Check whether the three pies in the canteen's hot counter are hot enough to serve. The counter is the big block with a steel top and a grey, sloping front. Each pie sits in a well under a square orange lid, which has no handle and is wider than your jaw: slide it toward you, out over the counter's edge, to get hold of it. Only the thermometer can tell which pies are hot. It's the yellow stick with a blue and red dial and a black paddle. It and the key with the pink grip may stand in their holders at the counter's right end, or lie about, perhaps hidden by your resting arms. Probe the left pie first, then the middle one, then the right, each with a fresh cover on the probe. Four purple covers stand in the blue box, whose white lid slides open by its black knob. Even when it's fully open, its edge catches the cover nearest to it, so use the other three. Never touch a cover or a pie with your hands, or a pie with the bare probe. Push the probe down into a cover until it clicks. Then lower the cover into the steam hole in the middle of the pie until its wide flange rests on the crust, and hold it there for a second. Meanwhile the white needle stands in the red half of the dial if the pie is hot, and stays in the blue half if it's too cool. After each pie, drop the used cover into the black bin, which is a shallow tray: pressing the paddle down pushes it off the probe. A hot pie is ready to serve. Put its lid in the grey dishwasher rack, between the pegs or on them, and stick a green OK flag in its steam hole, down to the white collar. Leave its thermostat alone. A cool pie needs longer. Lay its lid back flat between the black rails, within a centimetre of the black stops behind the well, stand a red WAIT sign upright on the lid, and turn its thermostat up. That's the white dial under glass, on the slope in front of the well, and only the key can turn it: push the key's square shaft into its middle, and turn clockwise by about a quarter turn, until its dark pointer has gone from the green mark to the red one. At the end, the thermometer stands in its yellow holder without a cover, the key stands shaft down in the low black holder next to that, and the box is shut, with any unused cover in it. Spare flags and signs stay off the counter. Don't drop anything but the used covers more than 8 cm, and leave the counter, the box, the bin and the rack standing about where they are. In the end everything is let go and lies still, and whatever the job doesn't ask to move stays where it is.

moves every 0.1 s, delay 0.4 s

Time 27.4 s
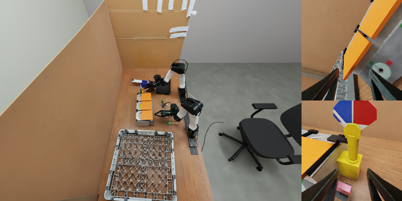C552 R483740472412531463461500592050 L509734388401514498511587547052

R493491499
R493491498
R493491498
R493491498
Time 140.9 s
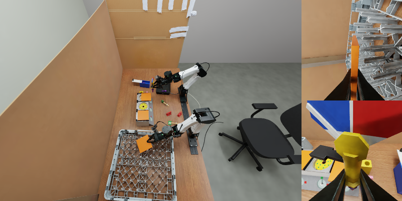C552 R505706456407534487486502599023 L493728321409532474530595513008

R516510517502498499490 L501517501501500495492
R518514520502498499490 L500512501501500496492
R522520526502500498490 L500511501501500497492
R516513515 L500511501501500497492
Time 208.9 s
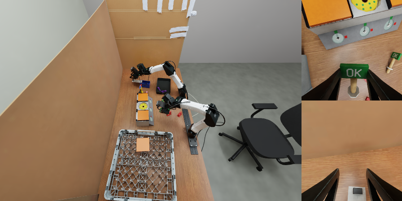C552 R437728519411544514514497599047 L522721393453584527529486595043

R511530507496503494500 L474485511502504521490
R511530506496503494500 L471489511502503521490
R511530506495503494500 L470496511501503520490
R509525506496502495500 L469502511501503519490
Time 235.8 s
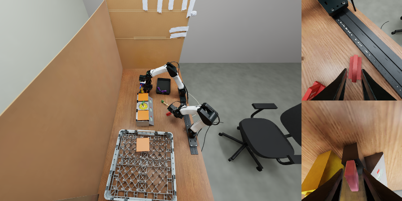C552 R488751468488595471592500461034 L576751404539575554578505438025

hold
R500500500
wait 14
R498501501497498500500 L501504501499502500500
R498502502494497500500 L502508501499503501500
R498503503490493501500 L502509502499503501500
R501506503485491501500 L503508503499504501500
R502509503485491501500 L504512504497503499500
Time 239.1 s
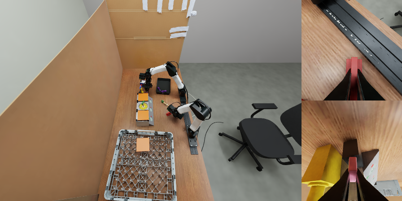C552 R488749469489590457596498473011 L578761405544576547574500432008

R498510501497500499490 L498490504501500500492
R498509501 L497480506502500501492
R502500501499499503490 L495468508503499502492
R505491501499499507490 L492458511505499504492
R507483501499499511490 L483459511506498505492
R508475502499499514490 L476466508506497505492
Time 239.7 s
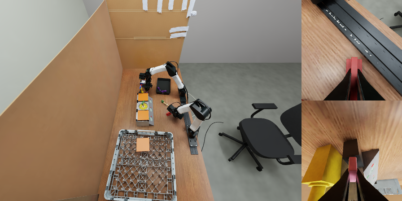C552 R488749470489589456596497472011 L580760404546577545574496432009

R511469502499500512490 L465473504505494504492
R514463503498500510490 L455477501504491504491
R513461503498500508490 L457480501504492504491
R518461505499499508490 L457483500503493504491
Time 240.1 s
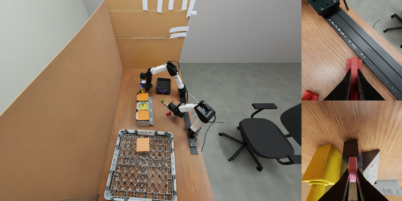C552 R489748470484588456596504473011 L578751404545577546574496433009

R521460506500499508490 L456483498503492503491
R525460507501499508490 L451481497503491504491
R518460507500499508490 L464484499503494504491
R512474503503496506490 L464484499503494504491
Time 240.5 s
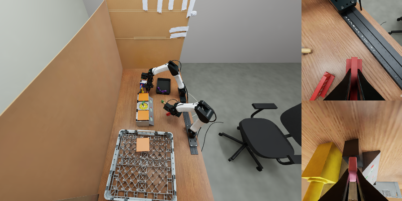C552 R491748469482588456596506474011 L567746403540577550581496441009

R506491495504492503490 L461484497502493503491
R503493492505490504490 L452481495502491503491
R502492495505492504490 L464485498502494504491
R503492494506490504490 L464485497502493504491
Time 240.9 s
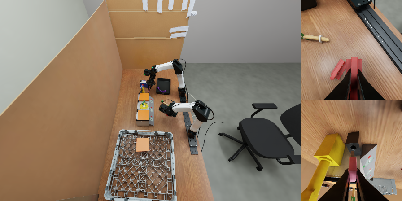C552 R495737472475587457596515475011 L556743401535577554586497448009

R504492494508488504490 L461484496502492502491
R504492493510485505490 L452481494501489502491
R502491495508489505490 L464485496502492503491
R502491496508488505490 L465484496502492503491
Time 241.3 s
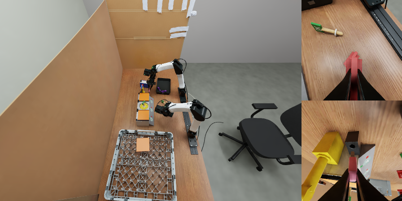C552 R496738471477588458597516482011 L545739400530577557590498455009

R503491496509487505490 L461483494501491501491
R504491494510485506490 L452480493501488501491
R503491496508488505490 L464485495501491502491
R507494496508488504490 L466485495501491501491
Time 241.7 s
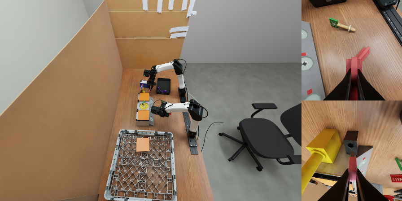C552 R496738469480590461598519494011 L534736398525577559593498463009

R511496496508487503490 L462483494501490501491
R515499493509485502490 L452481492501487501491
R515499493510483502490 L451480491501487501491
R515499493510483502490 L452480491501487501491
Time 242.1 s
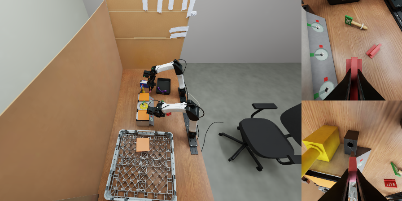C552 R497739468483592464598521507011 L523733396520577561596498471009

R513498494510483503490 L452480490501487501491
R513497495510483503490 L453480490501486500491
R513497496511483503490 L452481489501486500491
R513497496511483503490 L453481489500486500491
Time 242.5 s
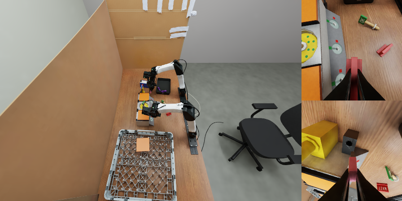C552 R498739465486594468595522523011 L509729394512576563598499482009

R513498495512482504490 L453483489500486500491
R514498495513480504490 L452484489500486500491
R513497496510484503490 L465488490500489500491
R511497497511483504490 L473498491501491501491
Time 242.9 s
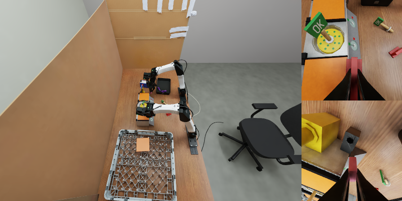C552 R500740463487596474589523540011 L495724392505576564600499494009

R511497497512481504490 L479504492501493501491
R511497495514478505490 L485507494501494501491
R510497495514476506490 L491507494500496502491
R510497496515476506490 L497503494500497501491
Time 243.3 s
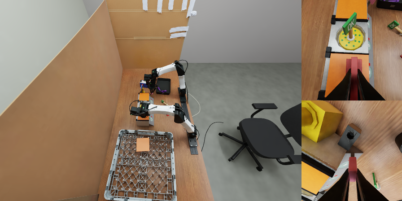C552 R502740461489598481581520556011 L484722390499577564600498504009

R511498496515476506490 L500500494
R511498496515476506490 L497494495
R511497497515476506490 L497493495501497502491
R510497498515476506490 L497493495501497501491
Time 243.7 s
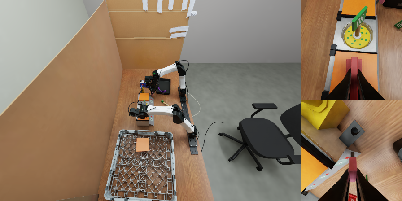C552 R504741458489599489565516574011 L481726389497577564600498506009

R510497498516476506490 L498492495
R510498497516476505490 L498490495
R510498497516476505490 L497490495
R510497498515477506490 L497490495
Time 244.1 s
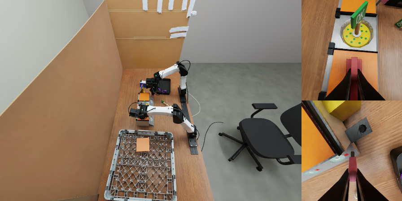C552 R506741456485599498544509589011 L481727389497577564600498506009

R510497499515477506490 L497490495
R510496499515477506490 L497490495
R510497498516476505490 L497490495
R510497498516476505490 L497490496
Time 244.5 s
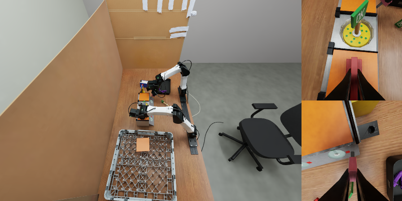C552 R508742453480598506521498598011 L481727389497577564600498507009

R510498498516476506490 L498490497
R510497498516477506490 L498490497
R510497498516477505490 L498490497
R510497498516477505490 L498490497
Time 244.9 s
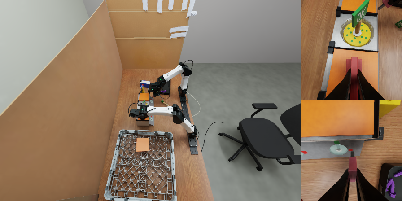C552 R510742450472595512498487599011 L481727389497577564600498507009

R510498499516477505490 L498490497
R510498499516477506490 L498490497
R509498499516477506490 L498490498
R509498499515478505490 L498490498
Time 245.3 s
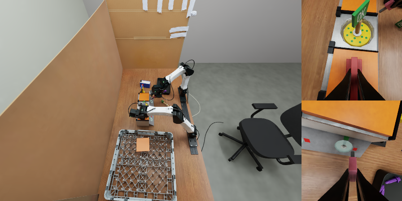C552 R511743447464592516475474593011 L481727389497577564600498508009

R508499499515479504490 L498490498
R503504502512484503490 L498490498
R499507504510490502490 L498490499
R498509506508494501490 L498490499
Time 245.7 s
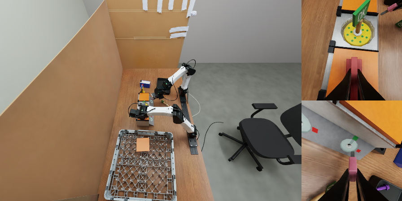C552 R513743445455588517456461581011 L481727389497577564600498508009

R500510506507496500490 L498491499
R501512506505498499490 L498491499
R500510505504499499490 L498491499
R499509504 L499491499
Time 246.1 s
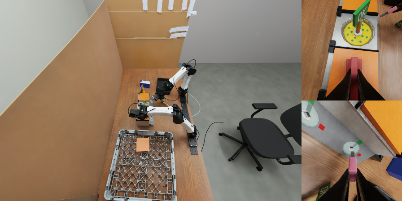C552 R511743444449584517448454572011 L481727388497577564600497508009

R497509503502500500490 L498491499
R495506503 L499491499
R498504504 L499491499
R500503504 L499491499
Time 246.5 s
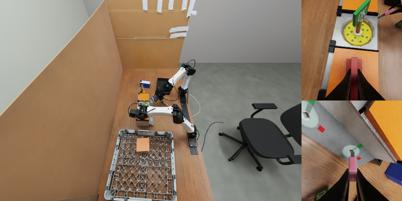C552 R510746443449584518445453569011 L481727388497577564600497508009

R500502503 L499491499
R500501504 L499491499
R500501504 L499491499
R500501504 L499491499
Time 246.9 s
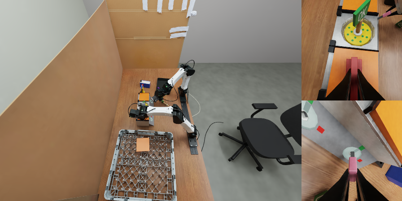C552 R509747443449584518445452569011 L481727388497577564600497508009

R500501504 L499491499
R500501504 L499491499
R500501504 L499491499
R500501503 L499491499
R501502503 L499491500
R501502503 L499491500
R502502503 L499491499
R502502503 L499491500
R502502503 L499491500
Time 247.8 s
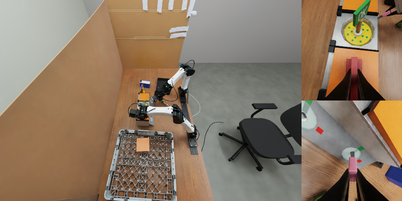C552 R509747443448584518446452569011 L481727388497577564600497509009

R502502503 L499491500
R502502503 L499491500
R502502503 L499491500
R502502503 L499491500
R502502502 L499491500
R502502502 L499491500
R501502501 L499491500
R501502501 L499491500
L499491500
L499491500
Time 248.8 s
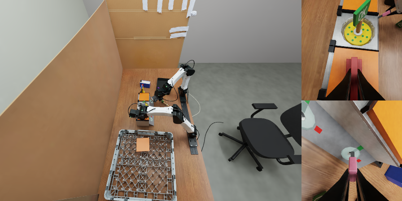C552 R509747444448584519446451569011 L481727388497577564600497509009

R500498498501502501490 L501498499500500503491
R498494496501504502490 L504504499500500503491
R502502499502506500490 L505508499
R507508502501507498490 L505508498
R505506500500505498490 L503504499
R503501498 L502499499
R502500497 L501496499499500502522
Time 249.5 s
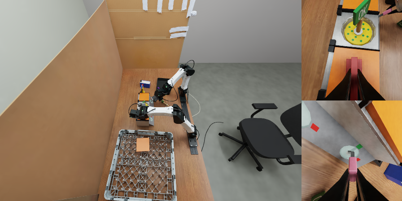C552 R509748445450583522448450569011 L481729388496576564600499509009

R501498496 L501496499499500502522
R501498496 L501496499499500502517
R501498496 L501496499
R501498496 L501497499
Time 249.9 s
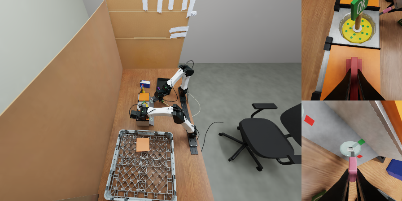C552 R510750446452584525450450571011 L482731388496577564600498509013

R501498496 L501497499
R499498495
R498497496
R498497497 L499490500500500501500
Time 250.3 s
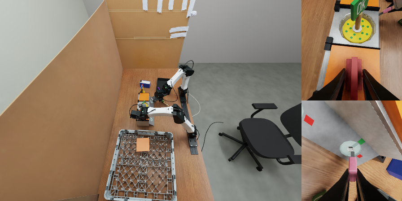C552 R511750446452584525450450571011 L482730388495577564600499509030

R497496497 L497479500500500503500
R497496497 L497468497500500503500
R497496497 L495460495501500505500
R497496497 L503468495501499504540
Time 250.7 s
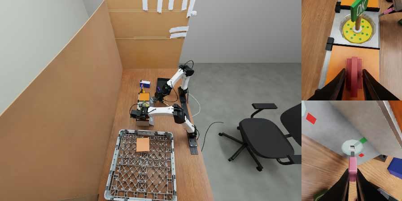C552 R511750446453585525450451571011 L482730388495577564600500509030

R497496497 L512479496501498502540
R496496498 L526486502501497501531
R497497498 L536491507501495499513
R498499499 L533494509501495498507
